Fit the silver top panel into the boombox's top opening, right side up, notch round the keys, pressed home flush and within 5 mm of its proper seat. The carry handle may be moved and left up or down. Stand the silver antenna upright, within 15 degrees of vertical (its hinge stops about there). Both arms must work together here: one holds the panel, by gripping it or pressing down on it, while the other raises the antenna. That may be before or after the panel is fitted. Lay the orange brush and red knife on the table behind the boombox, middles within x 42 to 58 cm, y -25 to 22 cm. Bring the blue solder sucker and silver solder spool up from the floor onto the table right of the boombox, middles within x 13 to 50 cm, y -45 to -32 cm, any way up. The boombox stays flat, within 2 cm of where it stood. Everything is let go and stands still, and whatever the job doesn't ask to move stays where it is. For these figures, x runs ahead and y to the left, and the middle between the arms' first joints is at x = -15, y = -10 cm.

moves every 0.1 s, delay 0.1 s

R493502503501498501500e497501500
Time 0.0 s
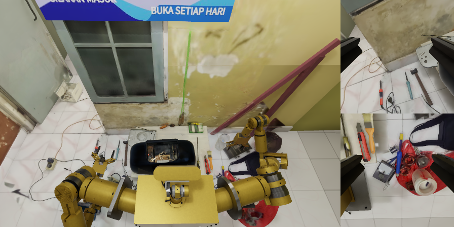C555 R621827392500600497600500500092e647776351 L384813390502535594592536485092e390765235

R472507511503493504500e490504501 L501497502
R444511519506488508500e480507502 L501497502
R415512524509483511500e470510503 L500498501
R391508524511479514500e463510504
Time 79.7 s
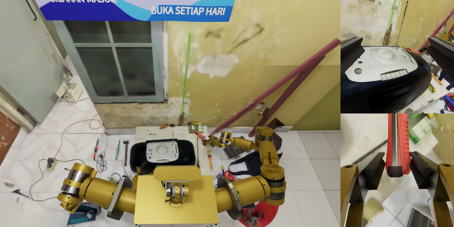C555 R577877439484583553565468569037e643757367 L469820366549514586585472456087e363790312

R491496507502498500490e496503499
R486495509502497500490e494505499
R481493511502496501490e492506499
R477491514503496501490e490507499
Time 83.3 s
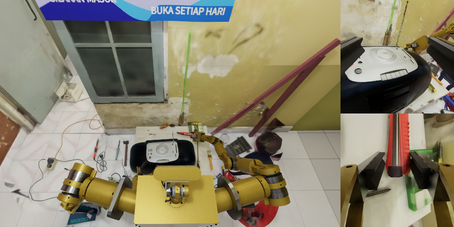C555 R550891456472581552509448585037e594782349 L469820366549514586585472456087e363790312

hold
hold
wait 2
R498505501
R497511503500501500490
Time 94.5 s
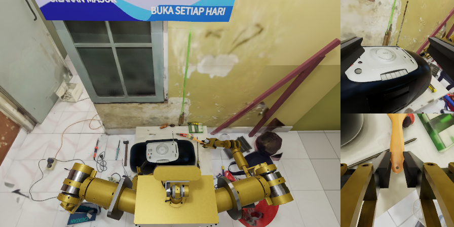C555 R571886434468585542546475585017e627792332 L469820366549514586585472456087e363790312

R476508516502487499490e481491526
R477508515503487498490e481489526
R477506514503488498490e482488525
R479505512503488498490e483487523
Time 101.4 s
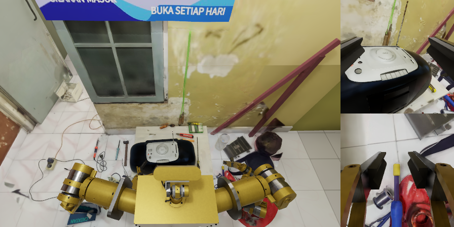C555 R628909396501591542600503491033e611799294 L469820366549514586585472456087e363790312

R487545485e524499504
R497545475498499499500e525499504
R507540470497500497500e523498504
R513530474498500496500e518498503
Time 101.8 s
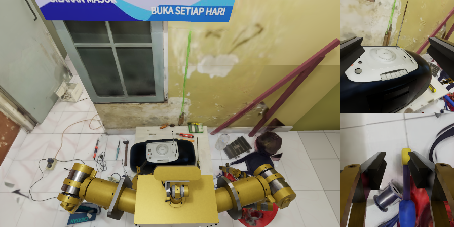C555 R624927389501591542600503490033e619798296 L469820366549514586585472456087e363790312

R511517483499499497500e511499502
R505507493e505499501
R502502498
hold
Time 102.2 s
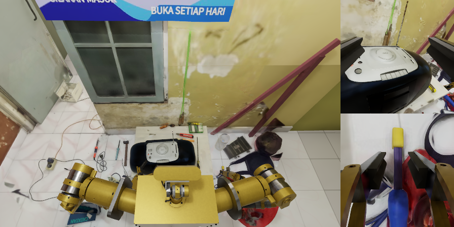C555 R627934383504591540600500491033e624798297 L469820366549514586585472456087e363790312

hold
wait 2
R500505501
R500511502
R501514504500501500500
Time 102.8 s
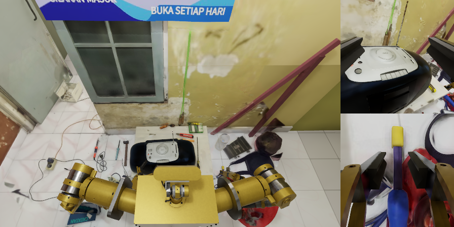C555 R627935383504591540600500491033e624798299 L469820366549514586585472456087e363790312

R502513505
R501507504
R502502503500499500467
R501500501500500500467
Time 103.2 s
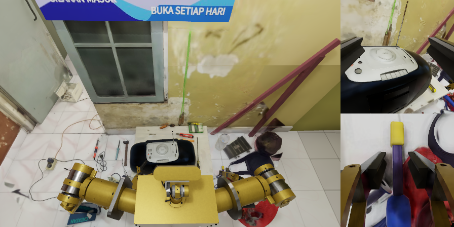C555 R627939384504591540599500490028e627797305 L469820366549514586585472456087e363790312

R501500500500500500477
R499500500500500500481
R500500500500500500481
R500500500500501500481
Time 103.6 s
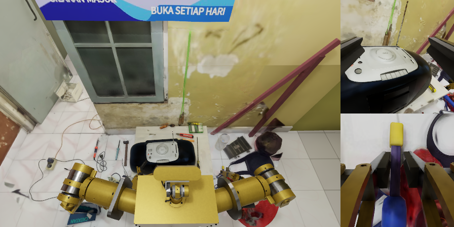C555 R628939385504591540599500490020e628797306 L469820366549514586585472456087e363790312

R500494500
R500488500
R501487498
R501487498
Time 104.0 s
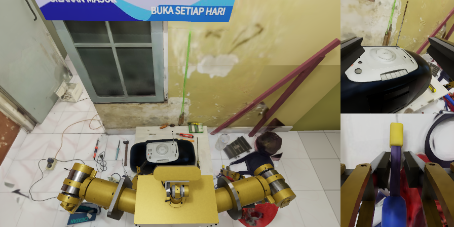C555 R628936386505591541599500490020e625798302 L469820366549514586585472456087e363790312

R501486498
R501486498
R501486498
R501486498
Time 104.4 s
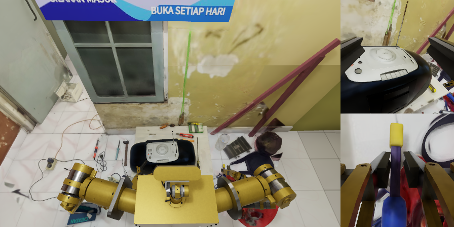C555 R628930386504591541599500490020e622798296 L469820366549514586585472456087e363790312

R501492498
R501498498
hold
hold
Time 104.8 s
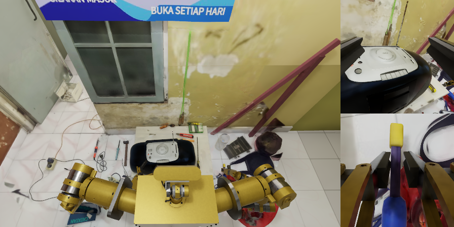C555 R628927386505591541599500490020e621798293 L469820366549514586585472456087e363790312

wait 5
R499498503e503500501
R493494509500499501490e506500503
R486487517501497502490e509500506
R481480524501496503490e512499507
R476475527501496503490e515499510
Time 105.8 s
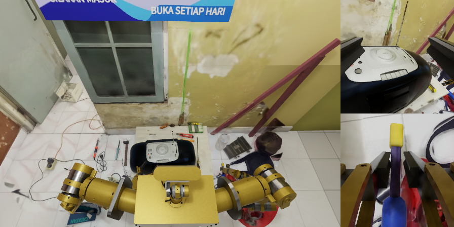C555 R623924388501592540600503491020e624798294 L469820366549514586585472456087e363790312

R473471528501496503490e518498512
R473468524501495502490e521497513
R474466520501496501490e523496514
R477465514500497500490e524495515
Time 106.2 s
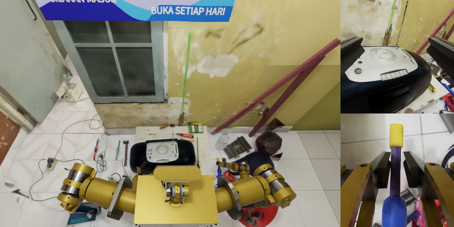C555 R611912397495591540600508495020e631797299 L469820366549514586585472456087e363790312

R481465510500497498490e524494517
R486466506500498497490e524493517
R491468501500499497490e523492516
R496471499501500497490e522491514
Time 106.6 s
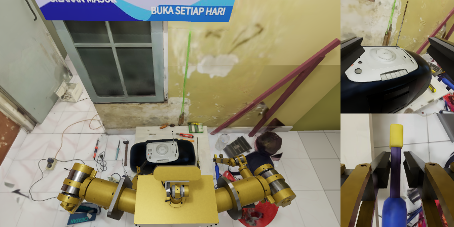C555 R604899399496592539600506496020e640794305 L469820366549514586585472456087e363790312

R499474497501501496490e520491513
R502477496501501496490e517492512
R502480497501501497490e514493510
R503485497e511494507
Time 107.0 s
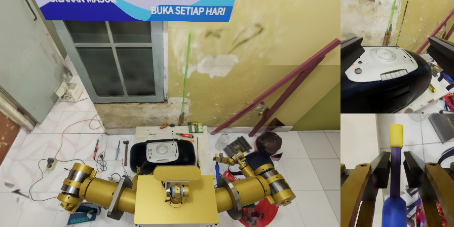C555 R603889397502592539600501493020e647791310 L469820366549514586585472456087e363790312

R502491499501500499490e507496504
R502497500e503498501
hold
hold
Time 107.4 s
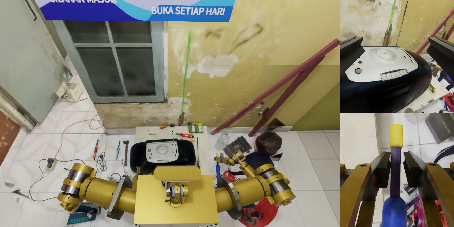C555 R604886396503592540600500492020e649790312 L469820366549514586585472456087e363790312

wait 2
R500500503e498501501
R499504511e494502506
R496507522e488504513
R493510531e481505520
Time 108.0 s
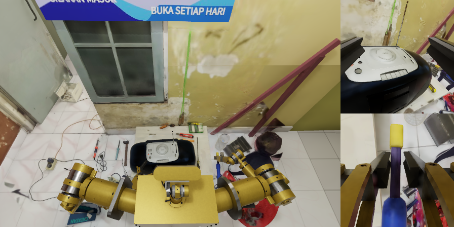C555 R605887400504591540600499493020e648790314 L469820366549514586585472456087e363790312

R489511539501500500490e476504525
R485511544e472503531
R481510546501499501490e469501534
R477508548501498501490e467498537
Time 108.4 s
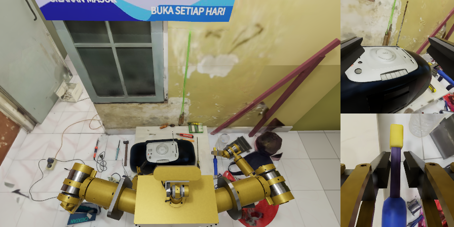C555 R601892415504591541600499493020e638791324 L469820366549514586585472456087e363790312

R474507546500497501490e465494539
R470503544500496501490e464491539
R469500540500496501490e466488536
R469497535500496501490e468486533
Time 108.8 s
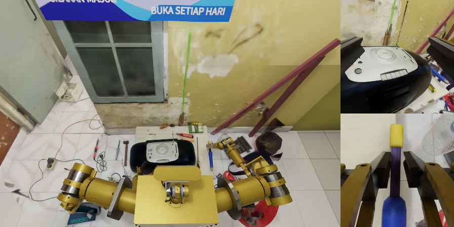C555 R591896433502591541600499499020e625789338 L469820366549514586585472456087e363790312

R471495529500496501490e472485529
R475495523500496500490e477486524
R481495517e482489518
R487496510500498500490e489493510
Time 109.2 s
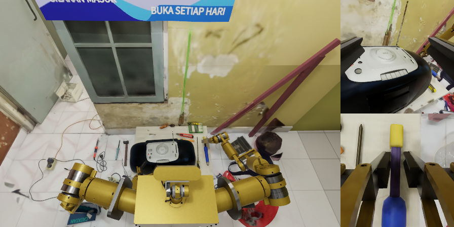C555 R581895443499592540600499504019e615784349 L469820366549514586585472456087e363790312

R493497505e496498503
R498499501
hold
hold
